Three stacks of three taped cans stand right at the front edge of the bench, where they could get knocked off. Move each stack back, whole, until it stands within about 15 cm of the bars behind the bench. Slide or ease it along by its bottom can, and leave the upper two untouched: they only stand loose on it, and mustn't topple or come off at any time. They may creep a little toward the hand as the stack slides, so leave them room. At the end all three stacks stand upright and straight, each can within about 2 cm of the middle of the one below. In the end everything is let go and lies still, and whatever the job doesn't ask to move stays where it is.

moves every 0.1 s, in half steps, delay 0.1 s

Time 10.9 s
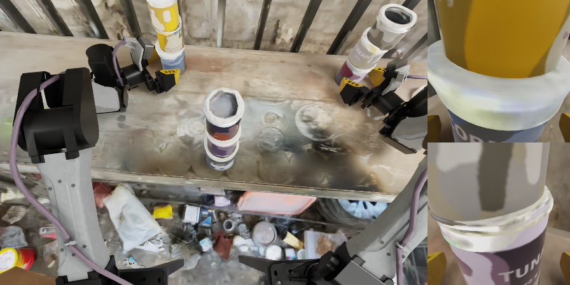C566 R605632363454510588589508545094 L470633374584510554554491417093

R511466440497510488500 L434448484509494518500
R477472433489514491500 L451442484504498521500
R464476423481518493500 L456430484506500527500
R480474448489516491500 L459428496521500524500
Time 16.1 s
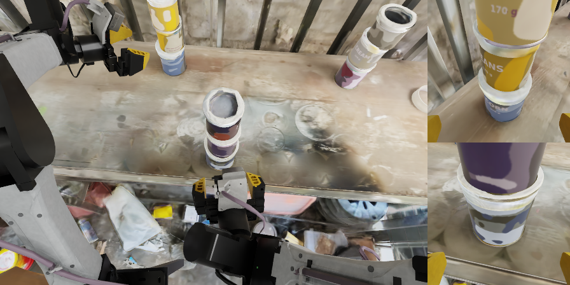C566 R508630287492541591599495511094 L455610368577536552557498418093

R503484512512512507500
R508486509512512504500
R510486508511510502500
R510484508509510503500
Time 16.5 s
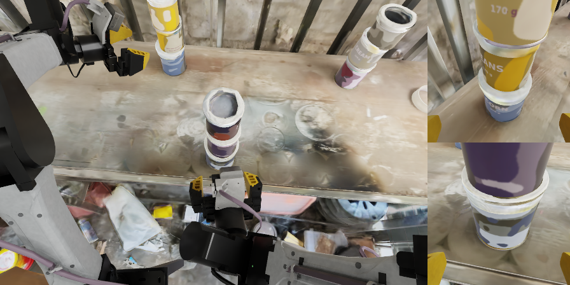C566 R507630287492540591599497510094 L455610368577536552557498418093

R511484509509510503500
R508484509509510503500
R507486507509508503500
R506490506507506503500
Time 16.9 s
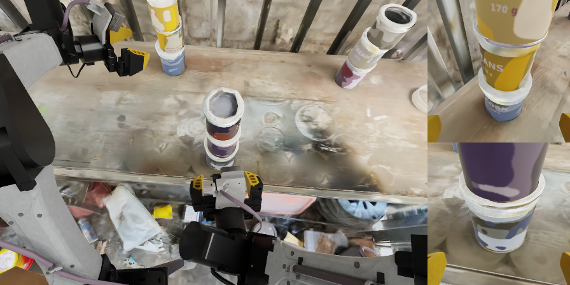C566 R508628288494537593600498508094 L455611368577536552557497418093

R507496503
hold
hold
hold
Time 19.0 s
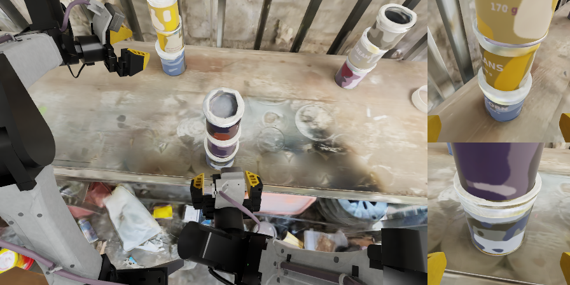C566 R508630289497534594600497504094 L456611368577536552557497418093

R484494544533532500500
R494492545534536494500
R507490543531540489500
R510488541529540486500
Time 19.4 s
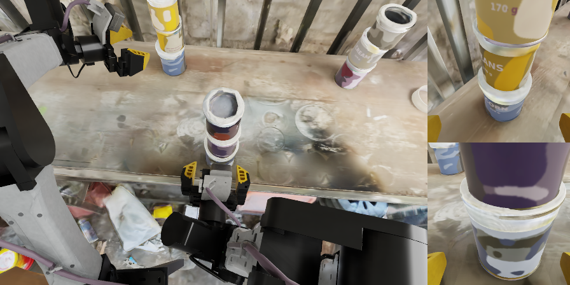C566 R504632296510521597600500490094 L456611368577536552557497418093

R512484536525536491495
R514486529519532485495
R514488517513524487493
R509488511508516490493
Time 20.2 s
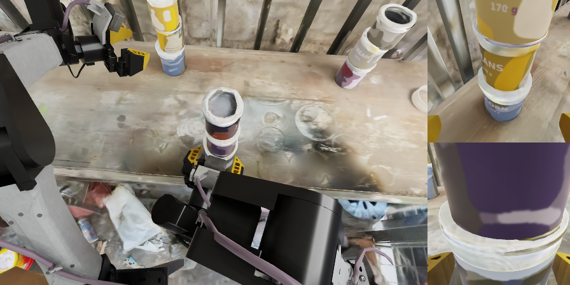C566 R505631302530506595595500470078 L456611368577536552557497418093

R502498506501504494493
R501498509501504494495
R505500526499508496495
R506500542498510494506
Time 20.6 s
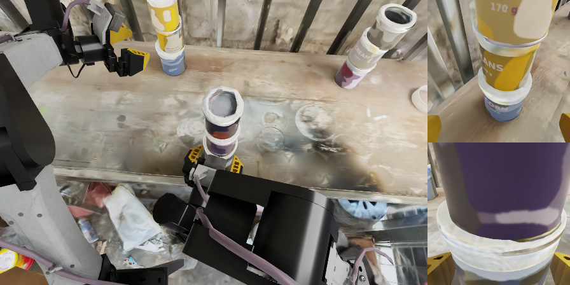C566 R506631303531505595595499469076 L456611368577536552557497418093

R509500564499514496500
R507502577497512492500
R502502561494506487500
R500502565492502488500
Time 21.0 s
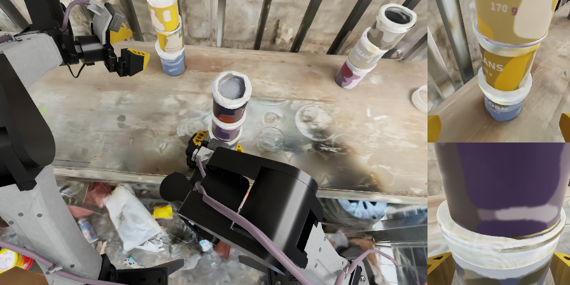C566 R508631313540504591591501459076 L456611368577536552557497418093

R497502572496500493500
R499500570
R499502575497498495500
R498500580497496495500
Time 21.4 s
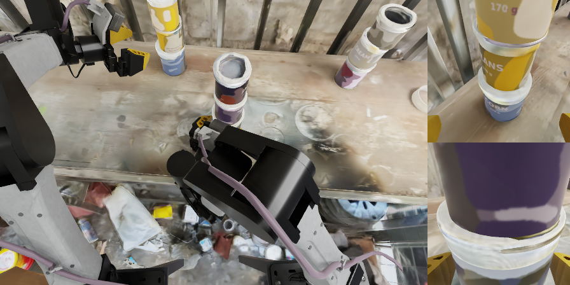C566 R510631324545504589589499455076 L456611368577536552557497418093

R495502573497496495500
R498502576497492495500
R495502580497490495500
R495502575498490497500
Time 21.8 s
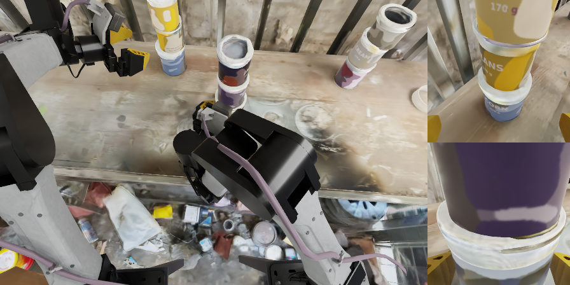C566 R512631335547504588588499453076 L456611368577536552557497418093

R496502577498490497500
R495502583498488497500
R494502574496488498500
R496504577496486498500
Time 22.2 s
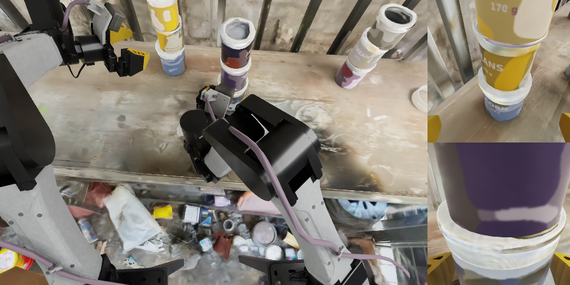C566 R514631347547505588588499453076 L456611368577536552557497418093

R495504583498484497500
R495504575499486498500
R497504579498484497500
R495504583498484497500
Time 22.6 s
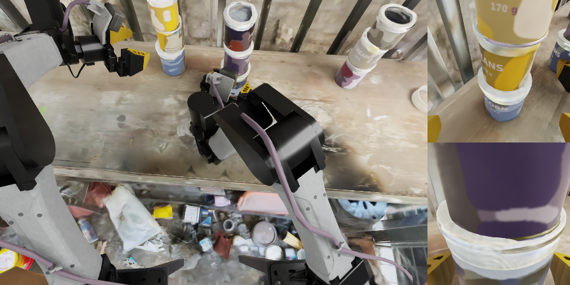C566 R516631359545505589589499455076 L456611368577536552557497418093

R492504568498486497500
R493504558498486497500
R492504553498484497500
R489502545498484497500
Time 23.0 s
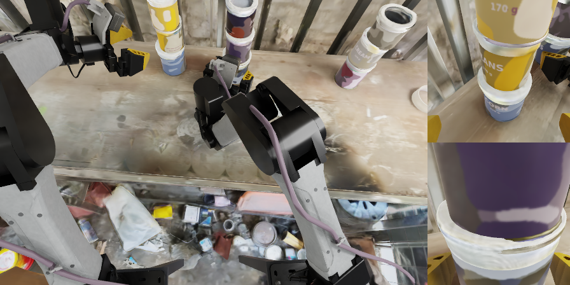C566 R517631369542506591591498458076 L456611368577536552557497418093

R492502534499486498500
R486502519499490498500
R485502510499492498500
R478502493497492499519
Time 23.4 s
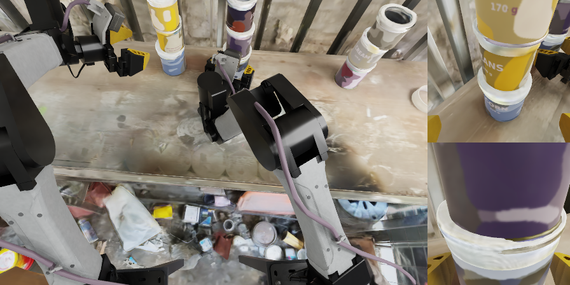C566 R518631373539506592592498461076 L456611368577536552557497418093

R474502479494492499519
R465494451489492502511
R460482428486494504500
R462464443496494508500
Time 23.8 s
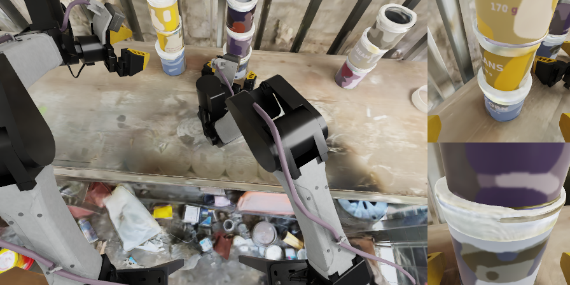C566 R517634369538511592592494462094 L456611368577536552557497418093

R466440448492498513500
R474424450482500517500
R481386457485504524500
R481364467493504533500
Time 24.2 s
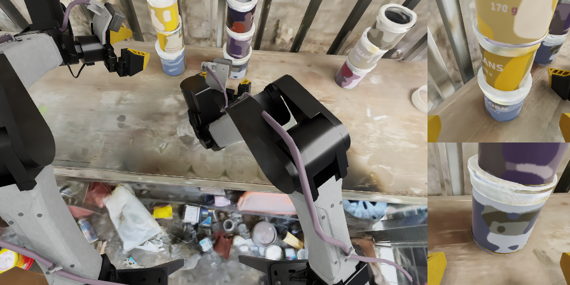C566 R513631360537526589593484466094 L456611368577536552557497418093

R478376481500504533500
R473386496505502533500
R473416503510500529500
R474438505511498524500
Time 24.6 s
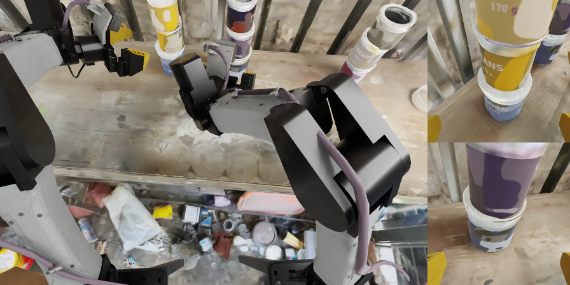C566 R513619356539537584592487464094 L456611368577536552557497418093

R478454503509498518500
R481456503509496513500
R479454504512496514500
R479452504510496512500
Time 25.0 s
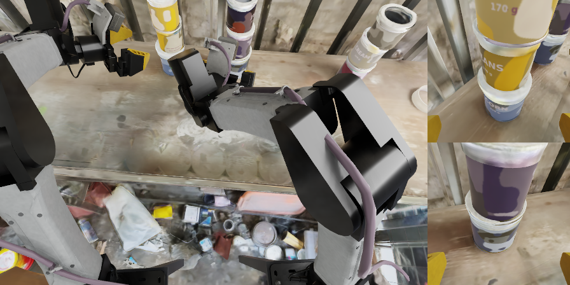C566 R512618356538539584592490463094 L456611368577536552557497418093

R483456504509498511500
R488466503507498507500
R496486501
hold
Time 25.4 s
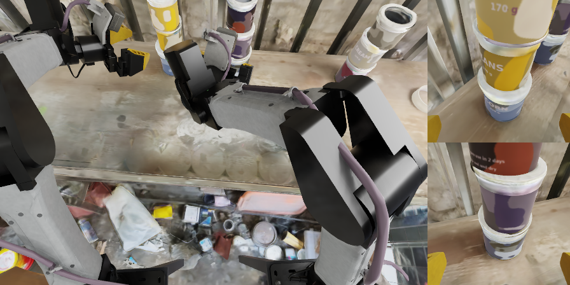C566 R510612357535537586593497464094 L456611368577536552557497418093

R500506500
R502506499
R502506499
R502506499
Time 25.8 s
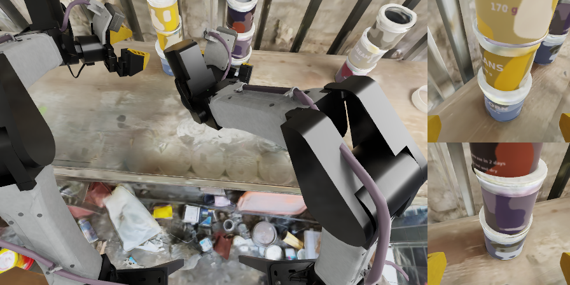C566 R509611357534537587593497464094 L456611368577536552557497418093

R502506499
R502506499
R502506499
R502506499
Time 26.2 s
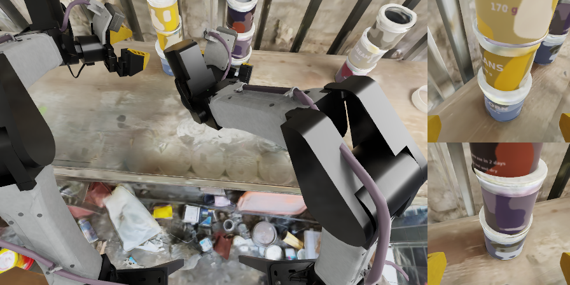C566 R509611357534537587593497464094 L456611368577536552557497418093

R502506499
R502506499
R502506499
R502506499
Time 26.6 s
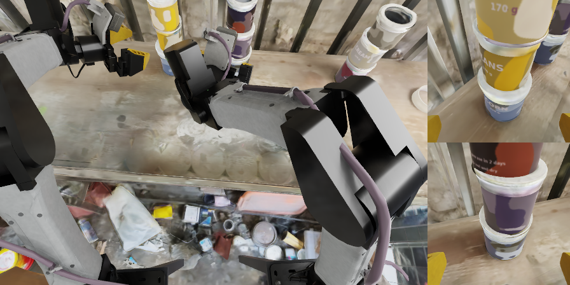C566 R509611357534537587593497464094 L456611368577536552557497418093

R502506499
R502506499
R502506499
R502506499
R502506499
R502506499
R502506499
R502504499
R502506499
R502506499
R502504499
R502504499
R500504500
done
